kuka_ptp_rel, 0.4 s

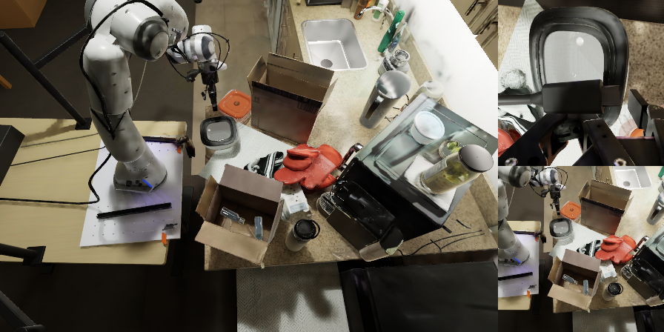R joints 30 18 25 -130 -32 116 74, 298 289 150, 4 -55 -84, -7 83 -55, 39. Camera 390 -531 1128, 4 45 -89, 100 -9 0

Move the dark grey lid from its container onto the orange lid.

PTP_REL {A1 0.48, A2 0.32, A3 -0.50, A4 0.13, A5 -0.08, A6 0.20, A7 0.11}
GRIP(39.8)
